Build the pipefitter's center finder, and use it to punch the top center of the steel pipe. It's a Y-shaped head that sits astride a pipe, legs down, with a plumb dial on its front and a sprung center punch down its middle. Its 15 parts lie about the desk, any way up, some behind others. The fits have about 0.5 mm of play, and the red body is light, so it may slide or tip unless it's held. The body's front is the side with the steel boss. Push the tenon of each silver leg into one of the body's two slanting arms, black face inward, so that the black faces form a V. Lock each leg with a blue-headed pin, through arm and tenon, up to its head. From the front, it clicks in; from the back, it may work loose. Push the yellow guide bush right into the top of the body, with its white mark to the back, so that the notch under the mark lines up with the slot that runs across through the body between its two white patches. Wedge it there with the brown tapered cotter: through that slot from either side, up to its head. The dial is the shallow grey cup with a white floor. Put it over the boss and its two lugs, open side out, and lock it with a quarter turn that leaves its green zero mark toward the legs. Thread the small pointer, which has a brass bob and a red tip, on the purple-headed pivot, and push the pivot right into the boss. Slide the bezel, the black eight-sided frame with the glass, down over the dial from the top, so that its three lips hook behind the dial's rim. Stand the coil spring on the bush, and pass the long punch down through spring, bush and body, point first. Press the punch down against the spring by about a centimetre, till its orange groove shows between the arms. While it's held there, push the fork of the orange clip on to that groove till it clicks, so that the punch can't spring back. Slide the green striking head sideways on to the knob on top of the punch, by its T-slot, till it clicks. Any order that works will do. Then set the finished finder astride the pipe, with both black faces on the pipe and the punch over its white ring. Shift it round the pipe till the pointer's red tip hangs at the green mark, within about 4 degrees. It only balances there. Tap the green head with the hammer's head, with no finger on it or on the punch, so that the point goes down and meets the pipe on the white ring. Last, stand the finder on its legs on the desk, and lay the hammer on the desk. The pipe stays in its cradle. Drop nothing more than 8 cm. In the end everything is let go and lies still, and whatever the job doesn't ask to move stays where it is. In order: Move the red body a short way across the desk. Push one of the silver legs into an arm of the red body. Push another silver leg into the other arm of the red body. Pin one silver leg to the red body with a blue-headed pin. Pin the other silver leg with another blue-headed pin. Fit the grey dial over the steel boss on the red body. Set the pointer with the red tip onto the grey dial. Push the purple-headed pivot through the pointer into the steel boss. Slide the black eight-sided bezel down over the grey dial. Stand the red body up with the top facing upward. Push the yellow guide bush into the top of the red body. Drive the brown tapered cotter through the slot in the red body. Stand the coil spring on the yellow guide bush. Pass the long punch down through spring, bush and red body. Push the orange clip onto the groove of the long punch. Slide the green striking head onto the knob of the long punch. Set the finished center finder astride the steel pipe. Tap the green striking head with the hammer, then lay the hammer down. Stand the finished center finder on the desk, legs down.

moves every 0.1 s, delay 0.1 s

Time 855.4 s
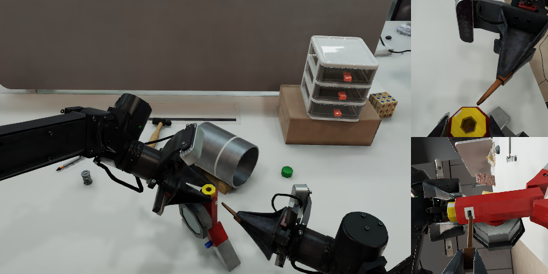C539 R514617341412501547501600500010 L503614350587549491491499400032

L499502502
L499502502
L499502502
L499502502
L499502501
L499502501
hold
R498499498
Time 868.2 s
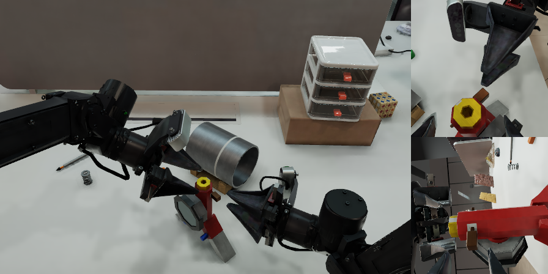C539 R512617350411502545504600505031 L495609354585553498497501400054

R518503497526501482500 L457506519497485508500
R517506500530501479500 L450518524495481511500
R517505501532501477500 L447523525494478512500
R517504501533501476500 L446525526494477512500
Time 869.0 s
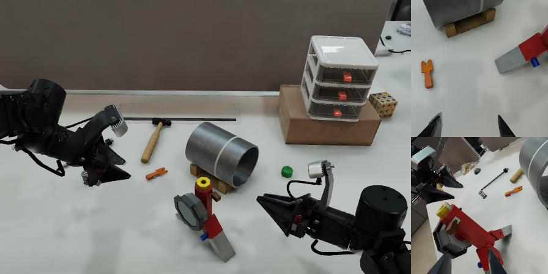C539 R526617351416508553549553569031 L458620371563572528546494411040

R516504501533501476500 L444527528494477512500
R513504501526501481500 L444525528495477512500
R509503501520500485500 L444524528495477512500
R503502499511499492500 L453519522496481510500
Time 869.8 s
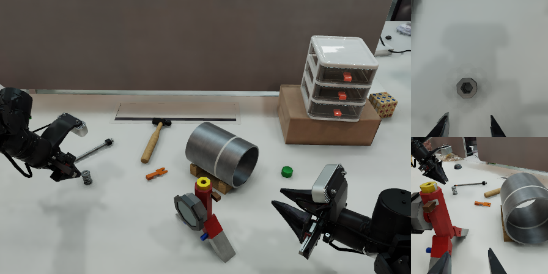C539 R533618352420508559559499581031 L426636385531587539580498441033

R498503499 L498499503
R498502499 L498499502
R498502499 L497500502
R499502499 L497500502
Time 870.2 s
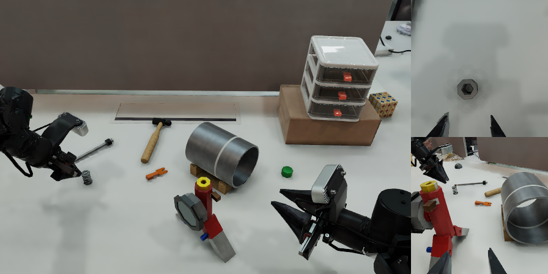C539 R533618352419508559559499581031 L426636386531587539580498441033

L497500501
L498500501
hold
hold
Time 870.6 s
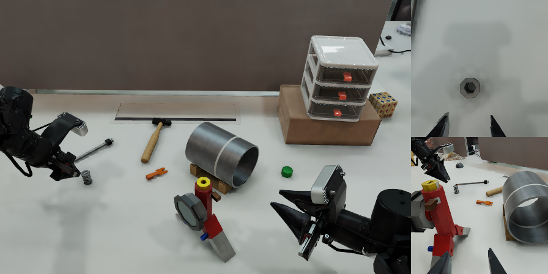C539 R533619351419508558558500581031 L425636386529587539581499441033

hold
L503508505501498500500
L506517509500497500500
L508522509500497500500
L506522507
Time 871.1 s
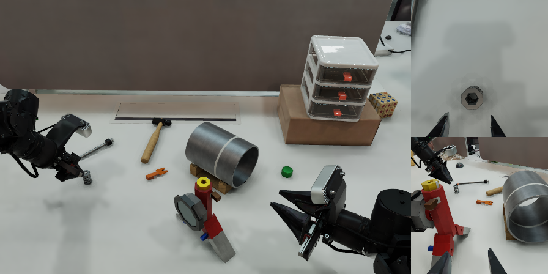C539 R533619351419508558558500581031 L427640388528587541582500443033

L504516507
L504514507
L503511504
L503507503
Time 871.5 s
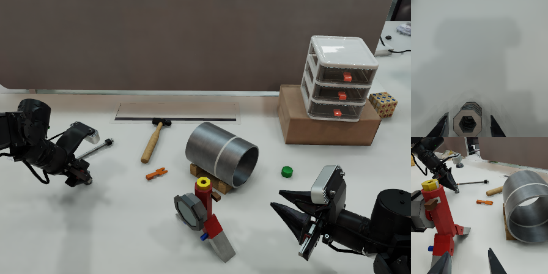C539 R533619351419508558558500581031 L429646391528587541583500444033

L500502502500499500500
L497501501
L497500501
hold
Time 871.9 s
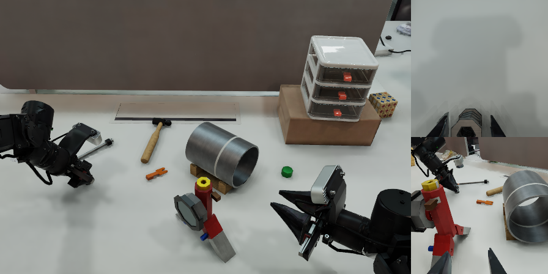C539 R533619351419508558558500581031 L429647391527587541583500444033

L499501499499500500467
L500501498499500500467
L500501498499500500482
L500501498500500500482
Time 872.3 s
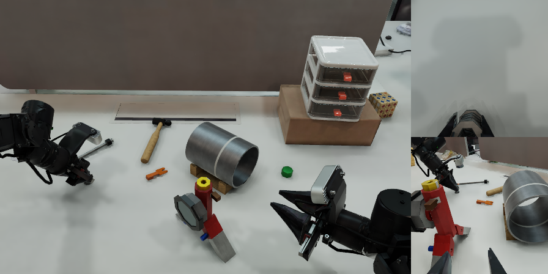C539 R533619351419508558558500581031 L429647392527587541583500444019

L500501498500500500482
hold
hold
hold
hold
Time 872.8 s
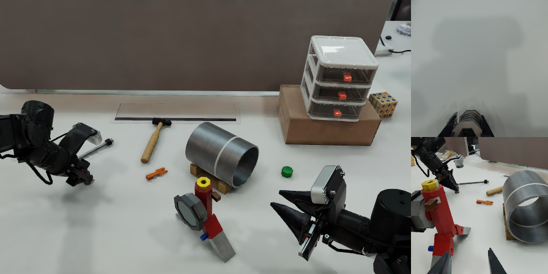C539 R533619351419508558558500581031 L429647392527587541583501444019

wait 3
L500497500
L500493500
L505483498500501500490
L511473498501503500490
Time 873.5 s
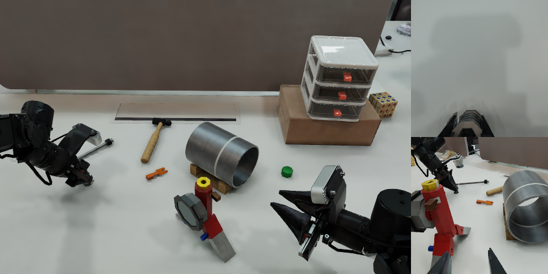C539 R533619351419508558558500581031 L429647390527588540583499444019

L520463495502506500490
L529460491503509500490
L537460485502512500490
L541460483502513499490
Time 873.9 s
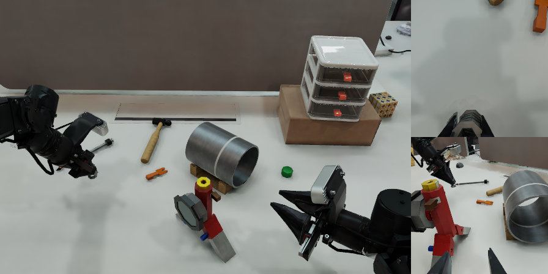C539 R533619351419508558558500581031 L437635386530588537579499438019

L544461480502514499490
L546462478502514499490
L547463478502515499490
L547464477502515498490
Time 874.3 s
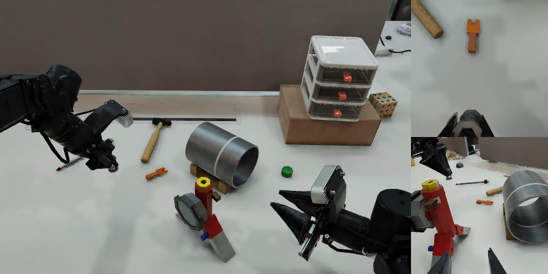C539 R533619351419508558558500581031 L454622378536588531567499426019

L547466477502515498490
L548468476501515498490
L549470475501516498490
L550473474501516498490
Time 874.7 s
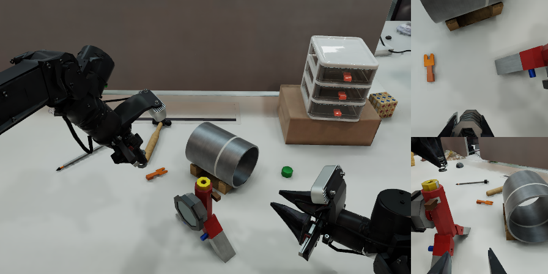C539 R533619351419508558558500581031 L472610369542587524551499414019

L549477475501516499490
L548481475500516499490
L542487477500514499490
L538491479500512498490
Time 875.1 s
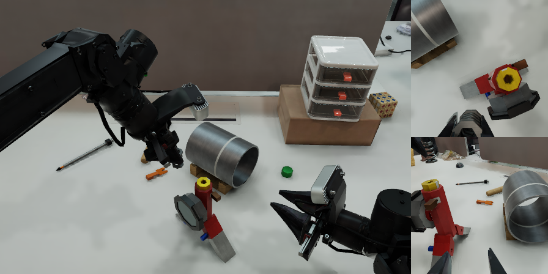C539 R533619351419508558558500581031 L491602359547587516533500405019

L527500487500509498490
L518508493501506498490
L508510499501503498490
L503506505
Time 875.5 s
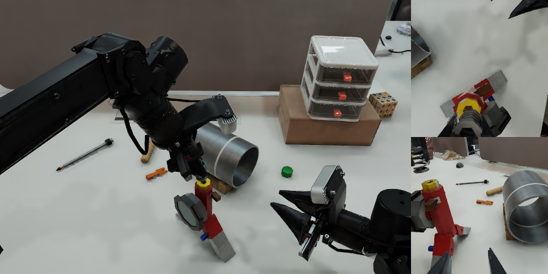C539 R533619351419508558558500581031 L499604353548587509523498403019

L503497505503500497490
L503494504503500497490
L503493503503500498490
L503494503
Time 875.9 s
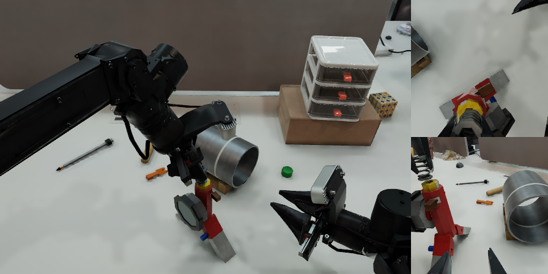C539 R533619351419508558558500581031 L499606354548587510523498403019

L502495503
L502495504
L502496503
L501497502
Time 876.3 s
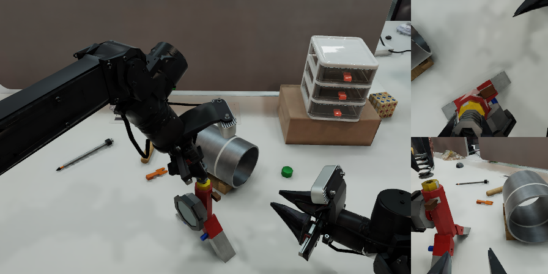C539 R533619351419508558558500581031 L500605354549587511523499403019

L501498501
hold
hold
hold
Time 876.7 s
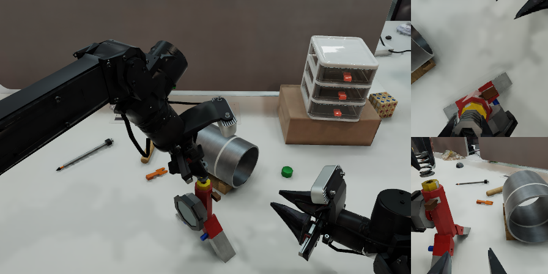C539 R533619351419508558558500581031 L500605355549586511523500403019

hold
L502502499
L504504498
L503504498
L502505498
L500506499
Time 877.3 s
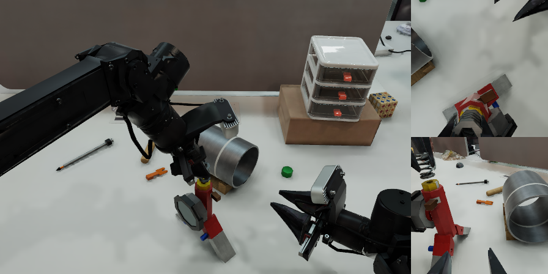C539 R533619351419508558558500581031 L501605354550586512522500402019

L500506500
L500505500
L500504500
L500503499
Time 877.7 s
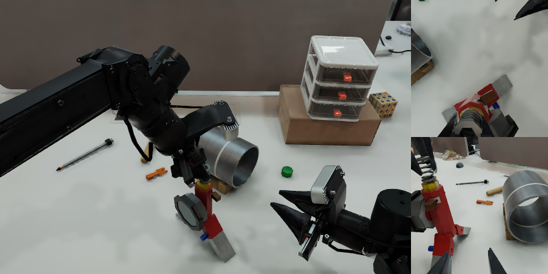C539 R533619351419508558558500581031 L501607354550586512522500403019

L500502499
L500502499
hold
hold
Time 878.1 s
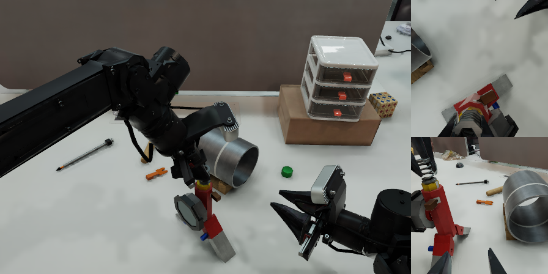C539 R533619351419508558558500581031 L501607354549586512523500403019

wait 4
L500499500499500501490
hold
hold
L500503499
L500502500
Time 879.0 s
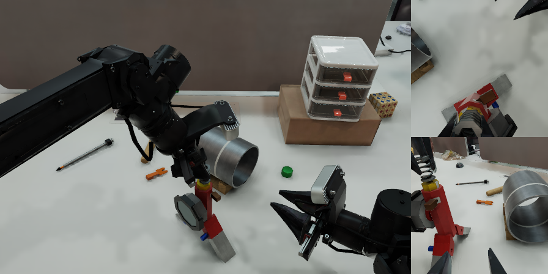C539 R533619351419508558558500581031 L501606354549586512523500403019

hold
hold
hold
L498500501
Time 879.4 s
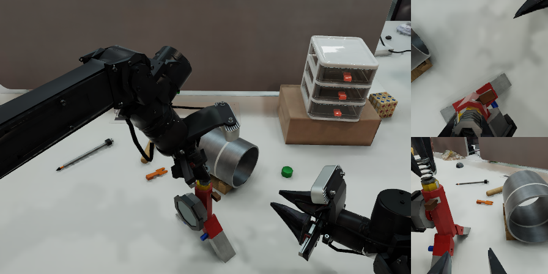C539 R533619351419508558558500581031 L501607354549587511523500403019

L496500502
L497500502
hold
L499500501
L500501500
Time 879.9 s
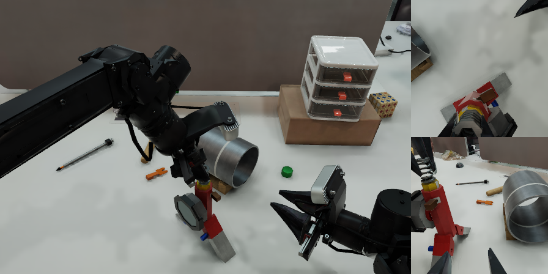C539 R533619351419508558558500581031 L501607354548587511523499403019

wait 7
L500500500500500500532
L500500500500500500532
L500500500500500500524
L500500500500499500506
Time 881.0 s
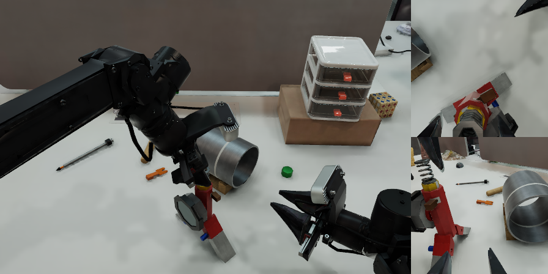C539 R533619351419508558558500581031 L501607354549587511522499403047

hold
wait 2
L498496500
L496494499
L492487498
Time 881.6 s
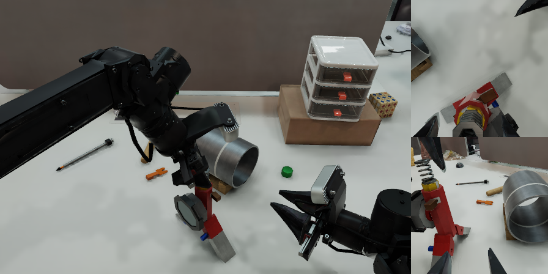C539 R533619351419508558558500581031 L500607354548587511523499403050

L489481497
L485473496
L483469494
L475477500500500498500
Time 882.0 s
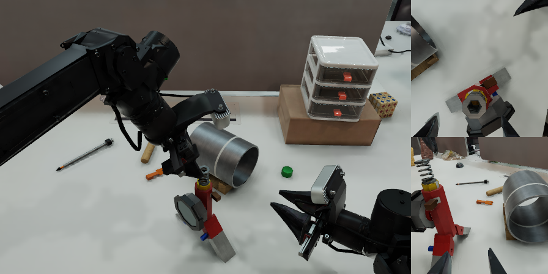C539 R533619351419508558558500581031 L496599354548587512524500403050

L468487507501498497500
L463503519502495496500
L463513525503494494500
L463521532505494492500
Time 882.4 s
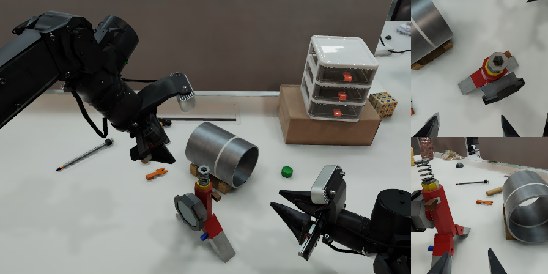C539 R533619351419508558558500581031 L483597358551584516530500404050

L462524535506493491500
L462526536507493491500
L462526536507493491500
L462525536507493491471
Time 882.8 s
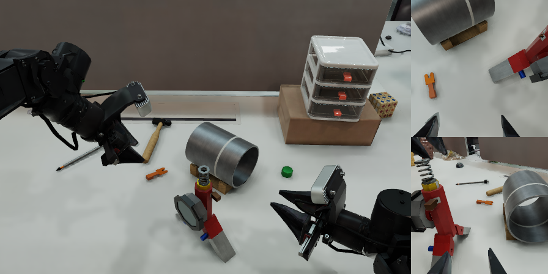C539 R533619351419508558558500581031 L466608371557578526541501409050

L462527536507493491471
L461530535506493491484
L461529536506493491500
L461528536506493491500
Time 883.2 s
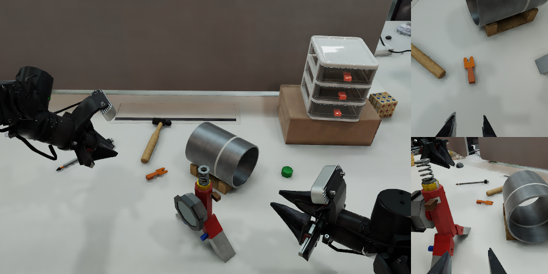C539 R533619351419508558558500581031 L450619384561569539552502414022

L461527535506493491500
L461527535505492491500
L461526536506492491500
L461525536506492491500
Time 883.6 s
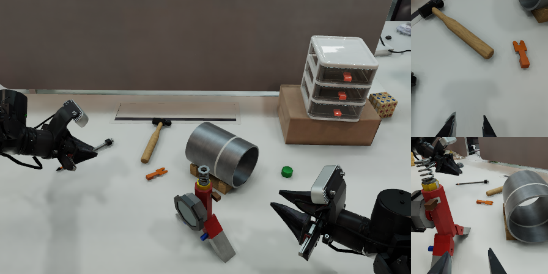C539 R533619351419508558558500581031 L433632397563560550561502421022

L460525535506492491500
L468519527505494492500
L476514520504496494500
L491504511503499496500
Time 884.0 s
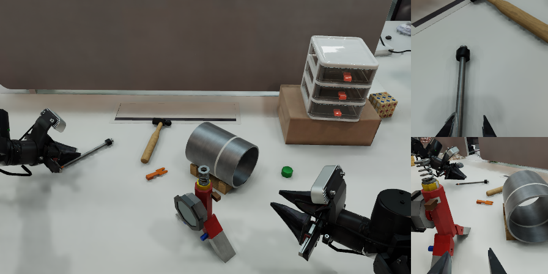C539 R533619351419508558558500581031 L418642408562551560570500428022

L502500505
L506498502
L505498501
L503499500
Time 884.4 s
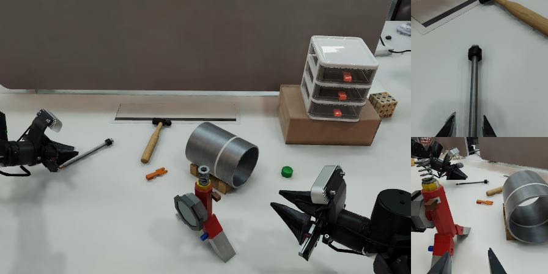C539 R533619351419508558558500581031 L417643410562549561570500429022

L502500500
hold
hold
hold
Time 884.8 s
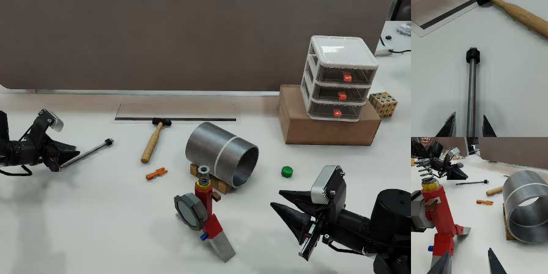C539 R533619351419508558558500581031 L418642410563548561570500428022

hold
hold
L507506507
L512511513
L515512515
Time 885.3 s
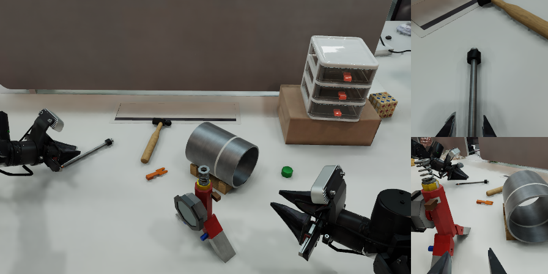C539 R533619351419508558558500581031 L418644412563548561570499428022

L514511515500500500500
L509508514
L507507512
L504505510
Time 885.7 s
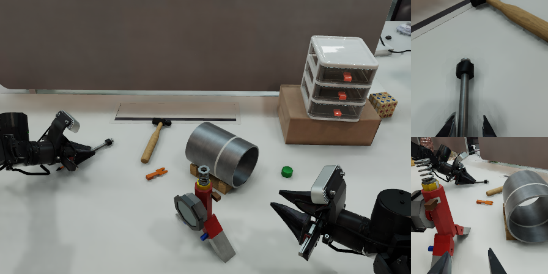C539 R533619351419508558558500581031 L425648416565547560568498427022

L503503508
L500501505
L499500503
L496500503
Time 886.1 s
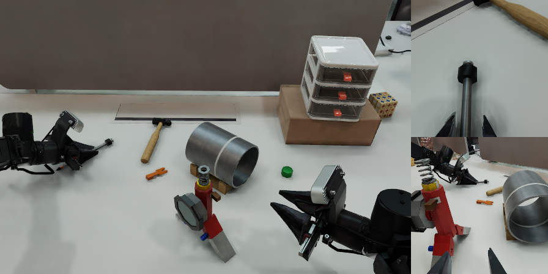C539 R533619351419508558558500581031 L426649418565547560569498427022

L494500503
L495500502
L497501501
L497501501500499501478
